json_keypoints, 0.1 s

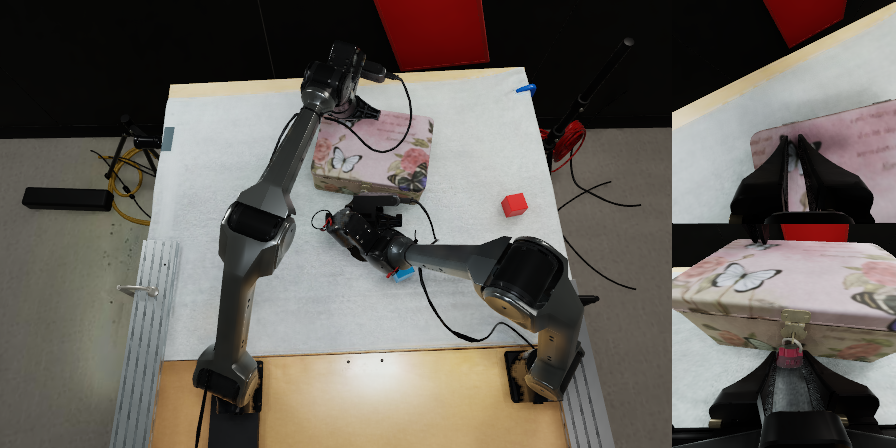R 361 18 22, 83 -8 -55, -7 -100 3, 30. L 546 47 98, 40 -17 -90, -38 -92 0, 11. Camera -44 78 950, 36 0 -93, -3 -100 -2
{"right": {"points": [260.8, 27.6, 87.6, 362.6, 43.4, 21.2, 358.9, -6.7, 22.6]}, "left": {"points": [497.7, 66.8, 205.6, 540.2, 32.8, 97.6, 552.0, 61.1, 97.6]}}

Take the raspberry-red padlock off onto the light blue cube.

{"right": {"points": [266.8, 17.4, 106.1, 355.5, 29.2, 25.5, 355.7, 9.2, 25.3]}, "left": {"points": [497.5, 67.0, 205.6, 540.2, 33.4, 97.6, 551.5, 60.5, 97.6]}}
